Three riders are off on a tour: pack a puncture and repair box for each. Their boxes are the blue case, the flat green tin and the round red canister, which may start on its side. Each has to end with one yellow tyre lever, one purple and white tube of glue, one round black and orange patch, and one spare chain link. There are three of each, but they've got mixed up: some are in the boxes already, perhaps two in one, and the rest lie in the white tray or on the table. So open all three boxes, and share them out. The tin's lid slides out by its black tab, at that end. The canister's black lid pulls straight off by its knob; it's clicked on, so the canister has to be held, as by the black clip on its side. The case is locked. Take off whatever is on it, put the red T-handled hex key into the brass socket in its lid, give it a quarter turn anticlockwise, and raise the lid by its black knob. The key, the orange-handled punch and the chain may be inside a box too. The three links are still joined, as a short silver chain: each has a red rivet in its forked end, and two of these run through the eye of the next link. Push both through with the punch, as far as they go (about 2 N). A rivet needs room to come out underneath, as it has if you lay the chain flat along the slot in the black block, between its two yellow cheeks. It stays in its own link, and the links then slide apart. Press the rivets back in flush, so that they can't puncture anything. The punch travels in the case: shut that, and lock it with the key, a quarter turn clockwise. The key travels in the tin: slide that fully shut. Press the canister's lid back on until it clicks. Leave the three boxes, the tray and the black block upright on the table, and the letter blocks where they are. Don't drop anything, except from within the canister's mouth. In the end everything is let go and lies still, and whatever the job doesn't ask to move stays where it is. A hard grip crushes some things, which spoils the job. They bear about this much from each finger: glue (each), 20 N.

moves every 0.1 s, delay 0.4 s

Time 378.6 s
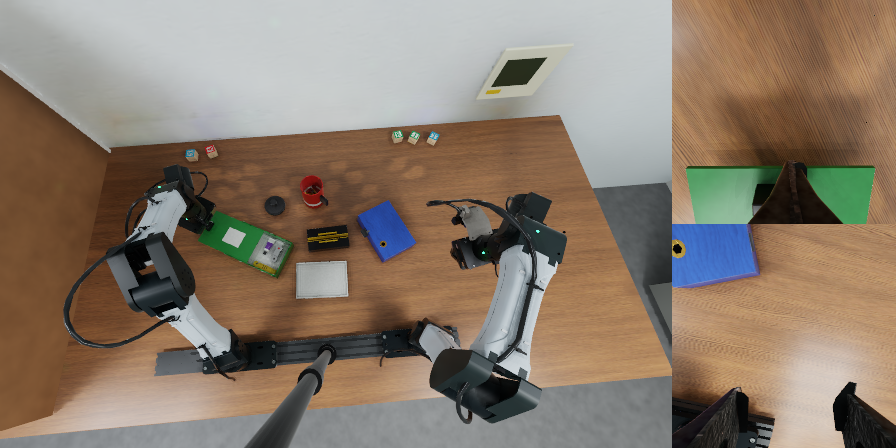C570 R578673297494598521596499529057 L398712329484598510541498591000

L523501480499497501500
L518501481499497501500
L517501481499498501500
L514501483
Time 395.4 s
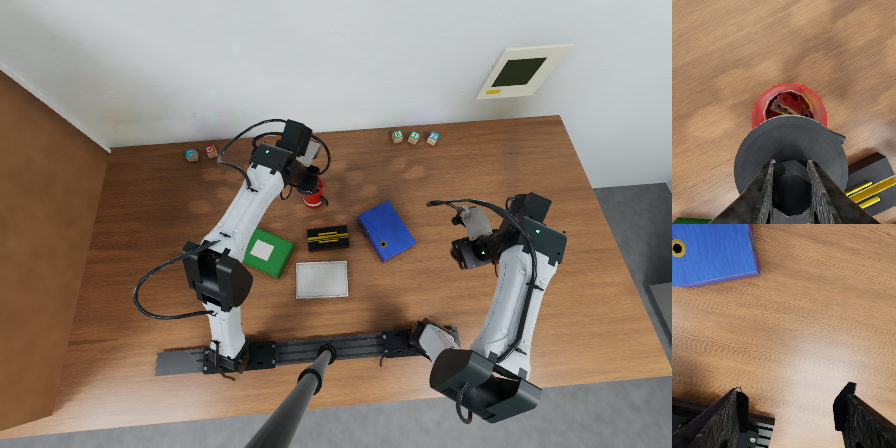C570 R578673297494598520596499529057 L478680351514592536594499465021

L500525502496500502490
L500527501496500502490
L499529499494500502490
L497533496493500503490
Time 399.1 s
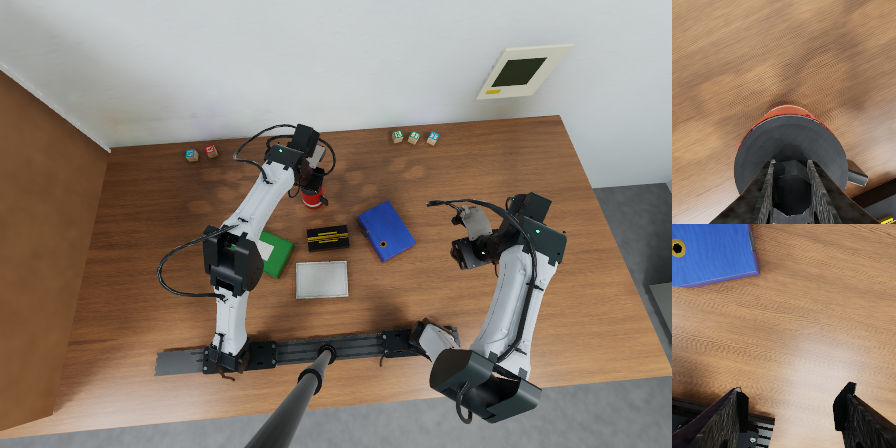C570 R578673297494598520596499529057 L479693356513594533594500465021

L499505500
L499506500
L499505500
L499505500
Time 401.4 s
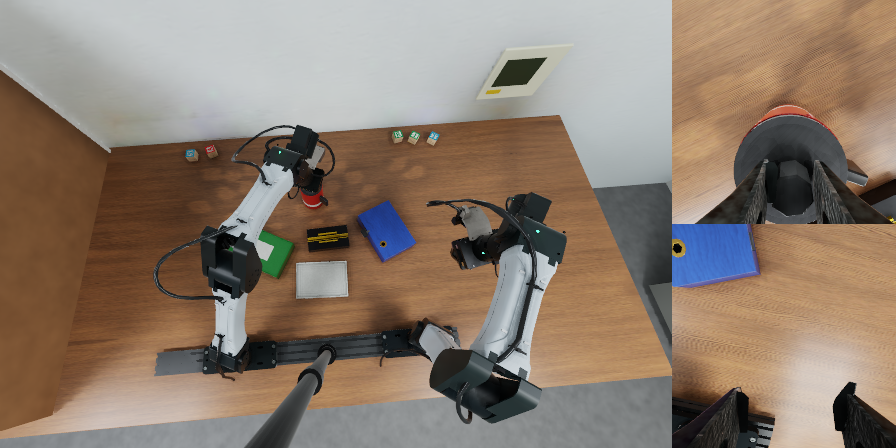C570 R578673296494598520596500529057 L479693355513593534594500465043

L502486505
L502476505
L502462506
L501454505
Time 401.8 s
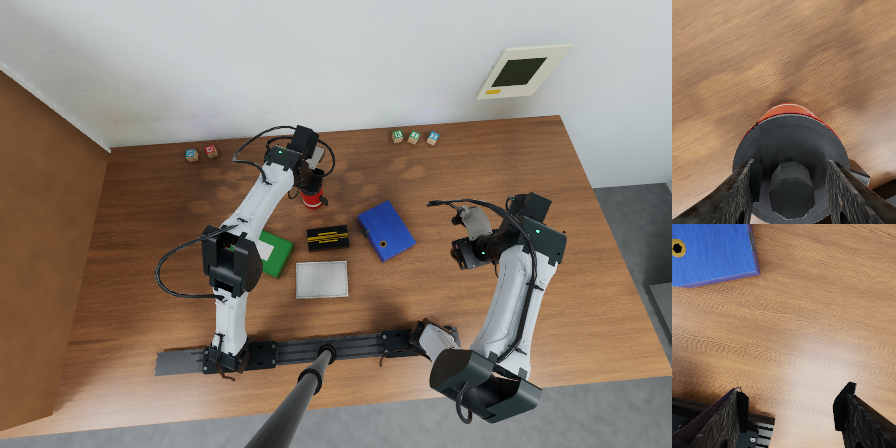C570 R578673296494598520596500529057 L479694356513594533594500465043

L491465495502500499500
L480479485502499499500
L470488473500498499500
L477481477
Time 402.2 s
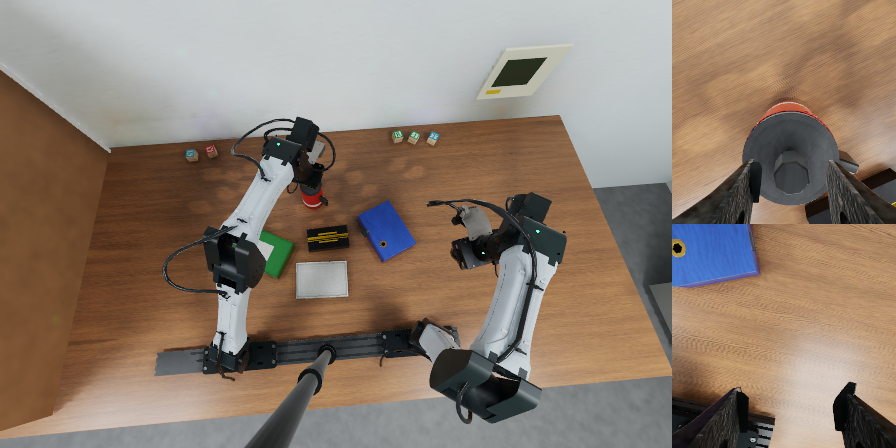C570 R578673296494598520596500529057 L479684356512594531594500465043

L478474476503499498500
L477479472503500498500
L472484466501500499500
L478485475
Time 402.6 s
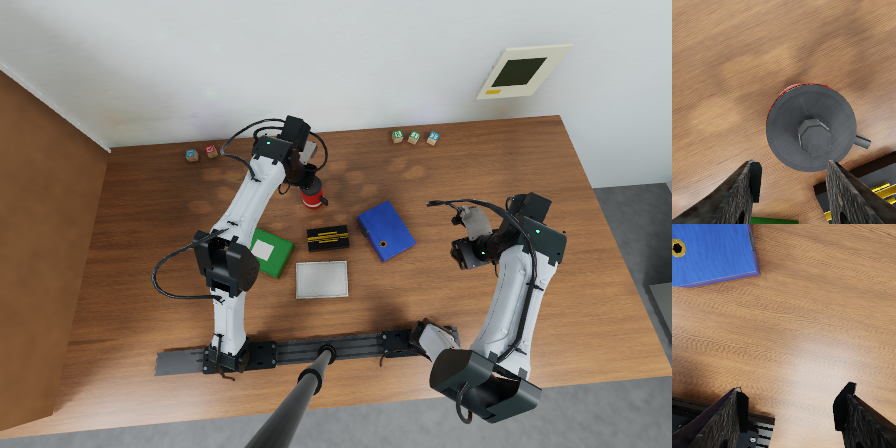C570 R578673296494598520596500529057 L471684351510595529595500468043

L479484475502500498500
L477487472502500498500
L471488466501499499500
L479486475
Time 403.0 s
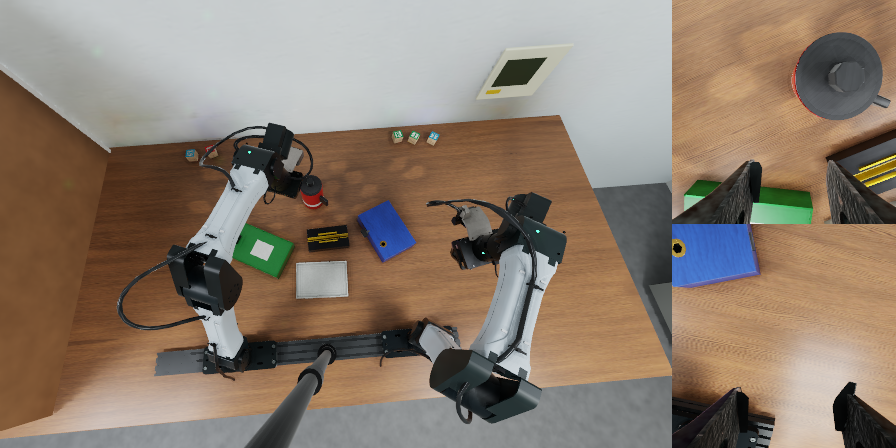C570 R578673296494598520596500529057 L463681343509595529596500470043

L480486475502500498500
L478490471501500498500
L471491466501499499500
L479490473
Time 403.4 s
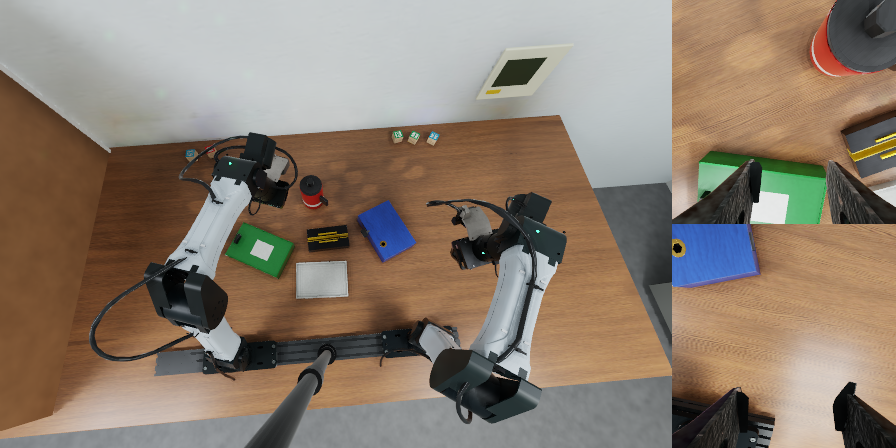C570 R578673296494598520596500529057 L455680335508596528596500473043

L480489473502501499500
L478492470501501499500
L472493465500500499500
L480493472
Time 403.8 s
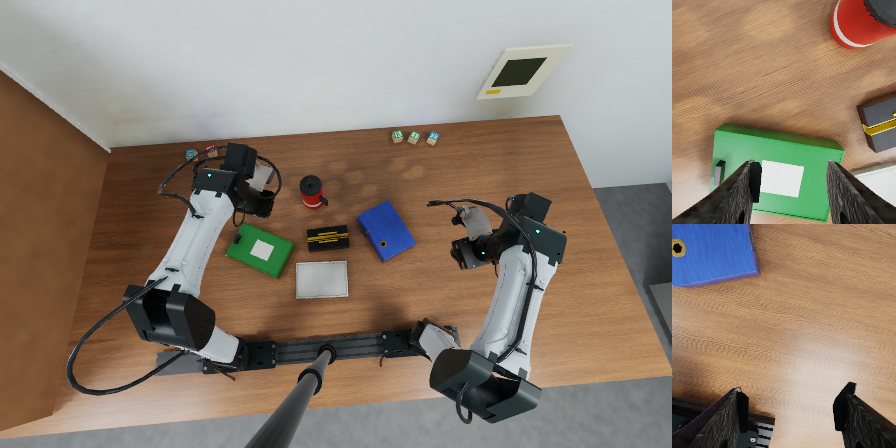C570 R578673296494598520596500529057 L446678327507596527597500476043

L481493472501501499500
L479496468500501499500
L473496463499500499500
L482495472
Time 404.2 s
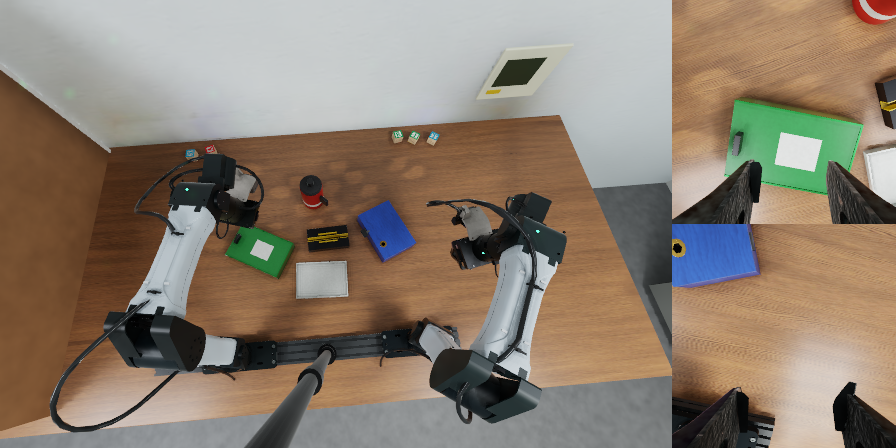C570 R578673296494598520596500529057 L438677320506596527598500479043

L483495473501502499500
L481497469500502499500
L474497463500500500500
L483496472
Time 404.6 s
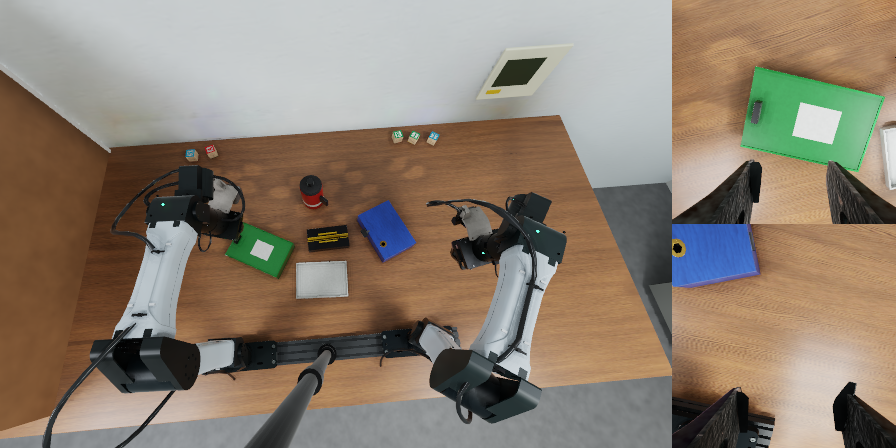C570 R578673296494598520596500529057 L429676311505597525598500482043

L484497473501502500500
L482499470500502499500
L476499465499501499500
L485498473
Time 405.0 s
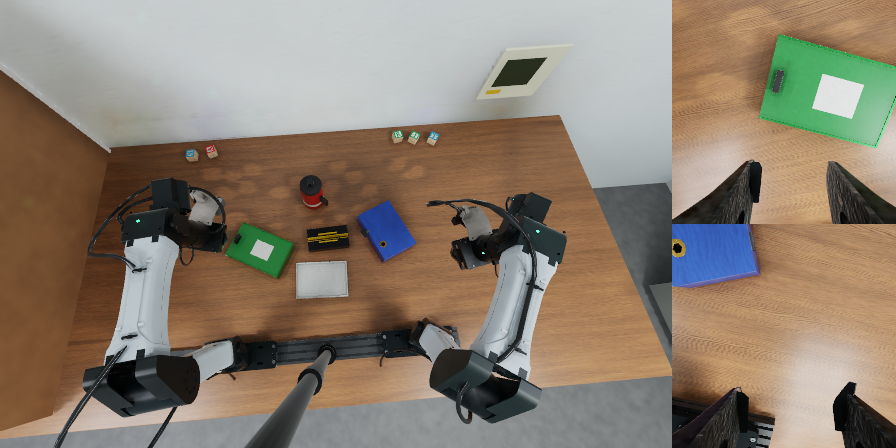C570 R578673296494598520596500529057 L420674303504597525599500485043

L486498475501504500500
L486500474501504499500
L485500473500503500500
L489499477501503500500
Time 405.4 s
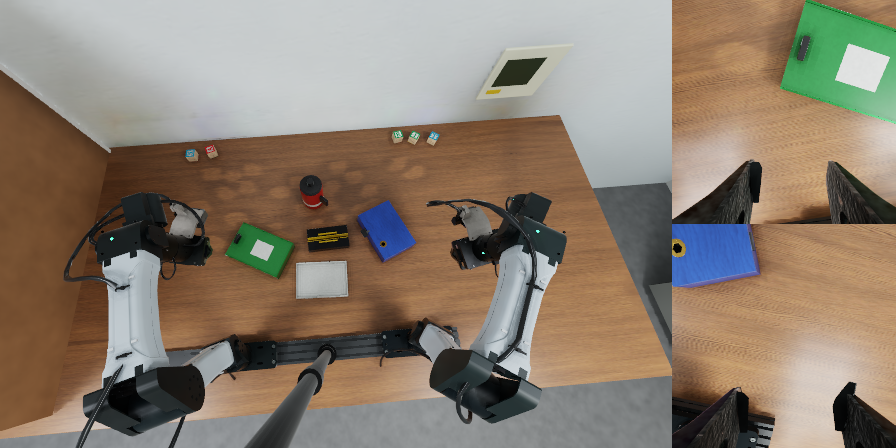C570 R578673296494598520596500529057 L411673294503597523599500488043

L494500482501504500500
L496500484501503499500
L499501485501503499500
L500500488502503499500
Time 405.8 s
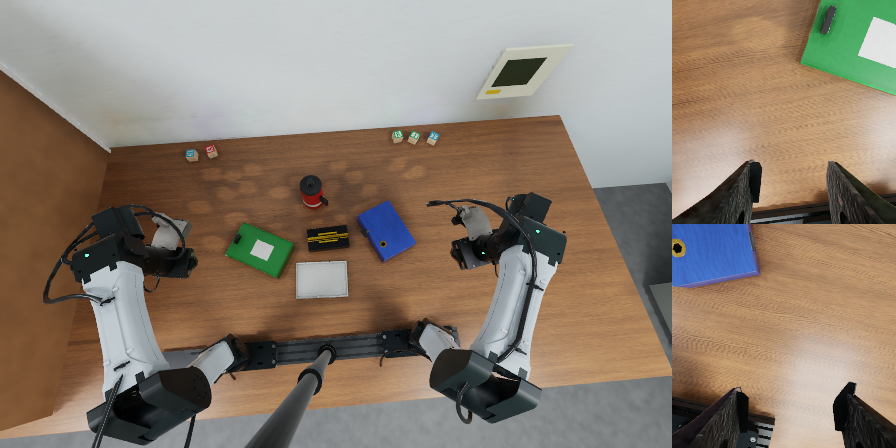C570 R578673296494598520596500529057 L405673288502598521599500490043

L501500489502503499500
L502500489502503499500
L502500490
L502500490501502499500
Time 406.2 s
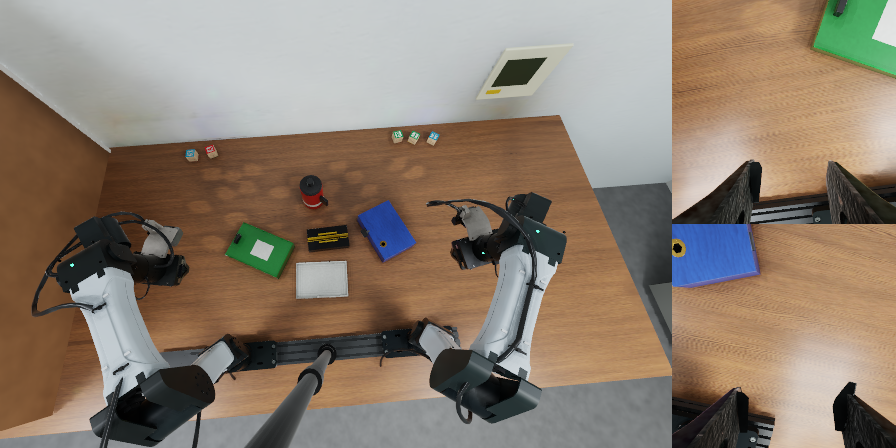C570 R578673296494598520596500529057 L401673284502598521599500490043

L504500492
L506500494
L507500496
L507500496
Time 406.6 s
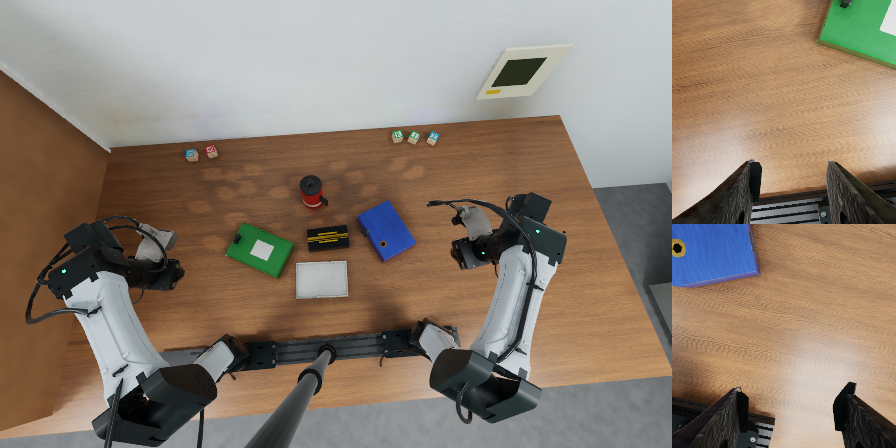C570 R578673296494598520596500529057 L399672281502598520599500489043

L507500496
L507500496
L506501497
L504501498
